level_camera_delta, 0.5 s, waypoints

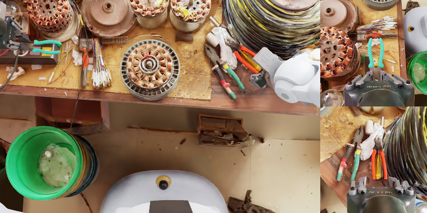R 296 1093 322, -2 93 37, 67 -27 69, 57. L -380 1057 379, 30 95 -2, -5 -1 -100, 19. Camera 1583, 0 98 19, 100 0 0

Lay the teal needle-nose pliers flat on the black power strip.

R508504504500501498501 L491501504501499500481
